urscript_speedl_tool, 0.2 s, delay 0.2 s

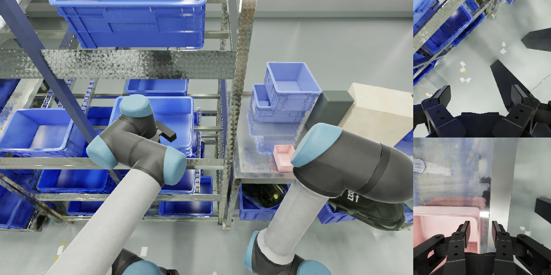R 470 902 598, -1 100 9, 3 10 -99, 32. L -180 628 405, 0 100 -1, 75 -1 -66, 85. Camera 946, 0 75 66, 100 0 0

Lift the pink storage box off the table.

speedl(in_tool([-0.002, 0.000, -0.002, 0.00, 0.00, 0.00]), a=5) # right
rq_move(160) # right
speedl(in_tool([0.000, 0.000, 0.000, 0.00, 0.00, 0.00]), a=5) # left
rq_move(0) # left
